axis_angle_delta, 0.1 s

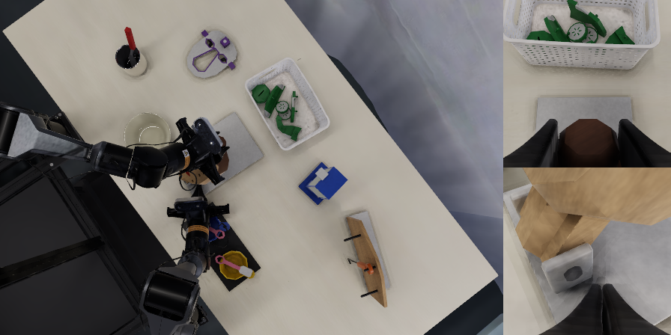R 229 -54 19, 42 65 -64, 84 -54 0, 0. L 351 -5 205, 64 -4 -77, -7 -100 -1, 34. Camera 348 -131 1175, 3 3 -100, 80 -60 0

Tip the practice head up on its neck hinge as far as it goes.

right position: -0.2 -0.6 -0.9; rotation: -0.79 0.58 -0.18 2.6
left position: -4.0 0.0 1.9; rotation: -0.07 -0.98 -0.20 10.1; gripper: 2.4
